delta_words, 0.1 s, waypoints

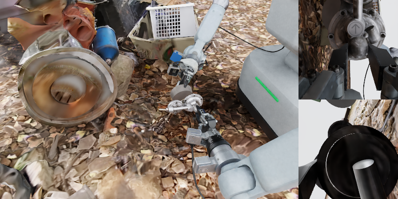R 119 583 752, -29 4 -96, -32 94 14, 83. L 165 566 640, -19 2 98, 2 -100 3, 21. Camera 792, 0 63 78, 100 0 0

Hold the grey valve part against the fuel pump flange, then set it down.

R right 13 up 12 near 14 tipnear 9 tipright 3 close 41 L down 3 near 4 tipaway 1 ccw 1 tipright 1 close 21
